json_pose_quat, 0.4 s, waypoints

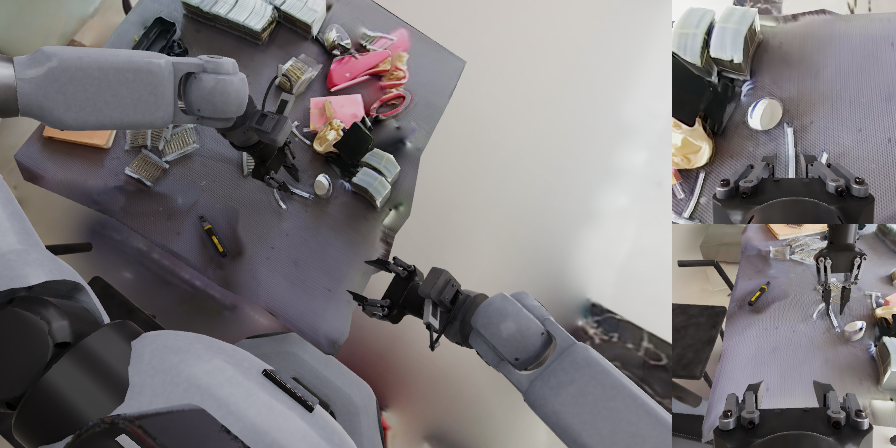R 298 33 100, -6 71 -71, 100 8 0, 57. L 381 248 19, 6 -34 -94, -99 -17 0, 27. Camera 148 -28 970, 22 16 -96, 59 -80 0
{"right": {"position": [0.298, 0.033, 0.100], "rotation": [0.282, -0.626, -0.679, -0.260], "gripper": 0.057}, "left": {"position": [0.381, 0.248, 0.019], "rotation": [0.115, 0.754, -0.633, 0.135], "gripper": 0.027}}

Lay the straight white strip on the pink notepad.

{"right": {"rotation": [0.283, -0.625, -0.679, -0.260], "gripper": 0.058}, "left": {"position": [0.380, 0.248, 0.010], "rotation": [0.114, 0.754, -0.633, 0.131], "gripper": 0.000}}
